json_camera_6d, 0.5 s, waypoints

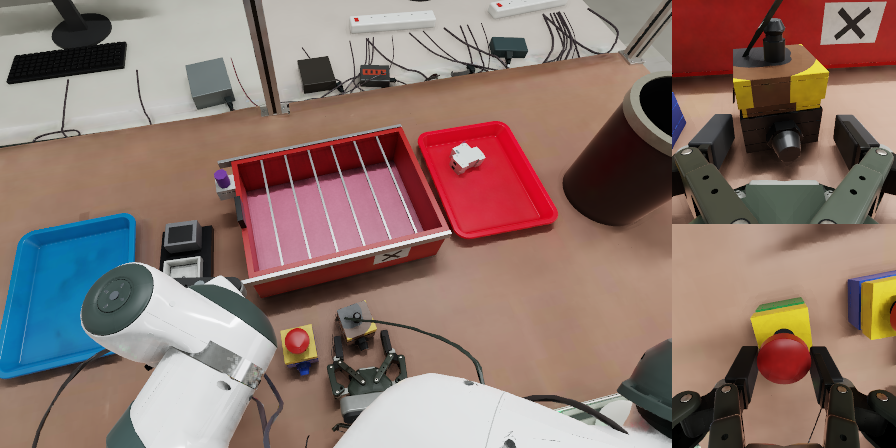R -195 243 643, 0 48 88, 100 -2 1, 46. L 51 231 756, -12 -71 69, 99 -11 6, 83. Camera 790, -1 -48 -88
{"right": {"position": [-0.195, 0.243, 0.643], "rotation": [-0.021, -0.876, 0.481, 1.000, -0.020, 0.007], "gripper": 0.046}, "left": {"position": [0.051, 0.231, 0.756], "rotation": [-0.036, -0.692, -0.721, 0.992, -0.113, 0.058], "gripper": 0.083}}

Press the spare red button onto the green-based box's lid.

{"right": {"position": [-0.195, 0.247, 0.652], "rotation": [-0.024, -0.875, 0.484, 1.000, -0.023, 0.008], "gripper": 0.006}, "left": {"position": [0.051, 0.231, 0.756], "rotation": [-0.037, -0.693, -0.720, 0.992, -0.114, 0.059], "gripper": 0.083}}
